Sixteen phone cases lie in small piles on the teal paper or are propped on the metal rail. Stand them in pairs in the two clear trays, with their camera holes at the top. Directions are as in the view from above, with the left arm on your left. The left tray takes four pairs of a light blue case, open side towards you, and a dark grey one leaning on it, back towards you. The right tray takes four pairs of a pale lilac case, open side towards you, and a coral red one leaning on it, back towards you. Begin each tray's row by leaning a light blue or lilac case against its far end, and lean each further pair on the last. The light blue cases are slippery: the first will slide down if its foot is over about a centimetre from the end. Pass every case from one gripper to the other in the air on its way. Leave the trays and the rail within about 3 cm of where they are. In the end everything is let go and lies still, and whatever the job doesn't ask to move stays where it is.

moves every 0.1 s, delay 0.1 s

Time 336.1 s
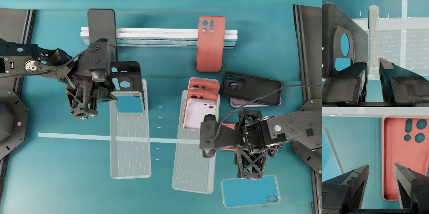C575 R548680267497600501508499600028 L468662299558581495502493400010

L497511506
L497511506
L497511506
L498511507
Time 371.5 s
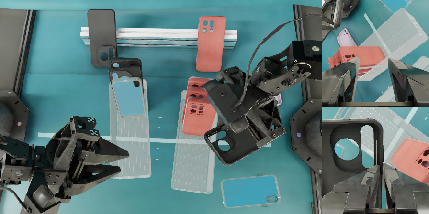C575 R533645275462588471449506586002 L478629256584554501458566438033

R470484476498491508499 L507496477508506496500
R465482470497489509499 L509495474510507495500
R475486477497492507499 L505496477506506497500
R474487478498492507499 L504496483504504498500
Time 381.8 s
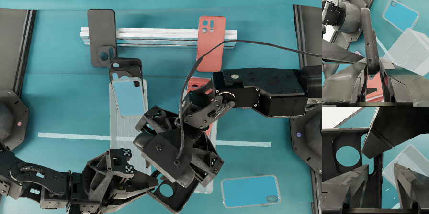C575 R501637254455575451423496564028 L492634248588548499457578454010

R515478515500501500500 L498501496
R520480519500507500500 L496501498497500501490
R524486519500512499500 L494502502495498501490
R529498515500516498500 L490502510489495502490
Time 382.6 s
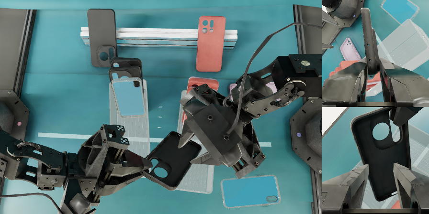C575 R516629260443574464444497583028 L488633256585552501461566436010

R533514511501520497506 L481505521479489506490
R532515511501520497500 L481506521480490506490
R532516511501520497500 L482506522480490506490
R532516511502520497500 L482507522480490506490
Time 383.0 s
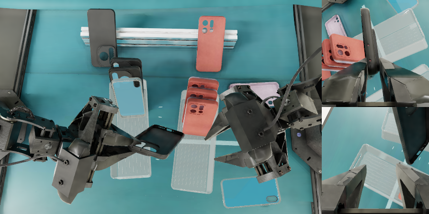C575 R526630261436574478467500594034 L483634266582558501468546417010

R532516512502520497500 L482507522479489506490
R530517512502519497500 L483507521479489506490
R528516512503518497500 L483508521480490506490
R522515511504513497500 L483509522480490506490
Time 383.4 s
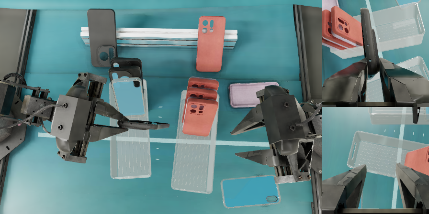C575 R536632262433574493493503600034 L478633276578563498480522405010

R516514509504509497500 L483508522479489506490
R508513507504505497500 L484508521479489506490
R503511505503503497500 L484508520479489506490
R500511504503501497500 L485510519480490506490
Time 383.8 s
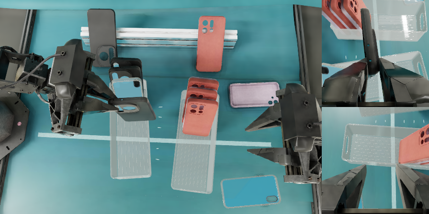C575 R541633264434575500503502600034 L473634286575566495494498400010

R500511504503501497500 L485511518481491506490
R500511504503501497500 L489517513485494505490
R500511504503501497500 L492523509489496503490
R500511503503501497500 L496531504494499502490
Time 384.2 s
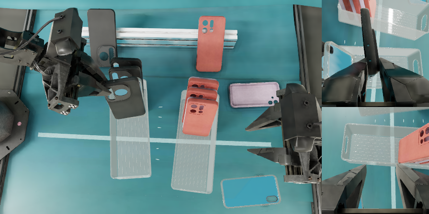C575 R541633264434575501503502600034 L469636295572569490507480402010

R499510503503501497500 L499533502496500502490
R499511503503501497500 L501529501498501502490
R499510503503501497500 L501526500
R499510502502500497500 L501525499498501502490
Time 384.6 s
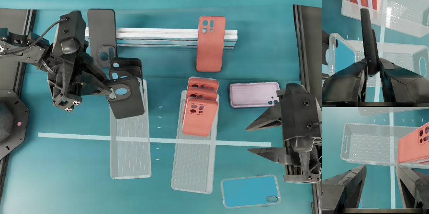C575 R541633264434575501503502600034 L468643297572569489507477403010

R499510503502501497500 L500523498498500502490
R499509503503501498500 L500521498497500502490
R499509504503501498500 L500519497
R499510503503501498500 L500517497
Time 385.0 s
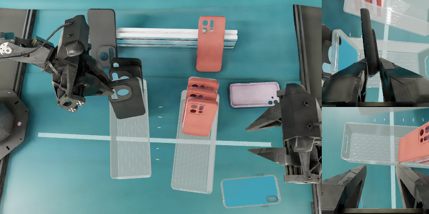C575 R541633264434575501503502600034 L468648299572568489508477403010

R499510503503500497500 L500516497
R499509503503500498500 L500516497
R499510503502501497500 L499517497
R499510503503501497500 L499514497
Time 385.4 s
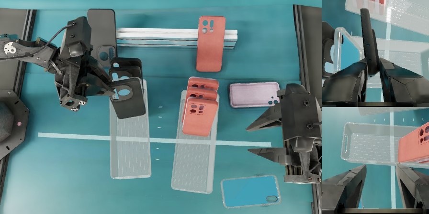C575 R541633264434575501503502600034 L468651299572568489508477403010

R499510504503501498500 L500512496
R499510503503501498500 L500510496
R499510503502500498500 L499510495
R499510503503500497500 L499509495
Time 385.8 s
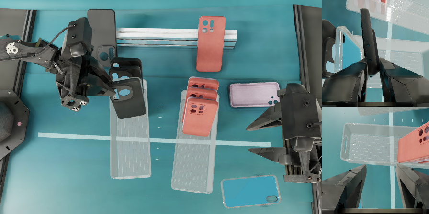C575 R541633264434575501504502600034 L468652300572568489508476403010

R499510503503501497500 L499509494
R499510504503501497500 L500509495
R499509503503501498500 L500509495
R499509504502501498500 L499508495
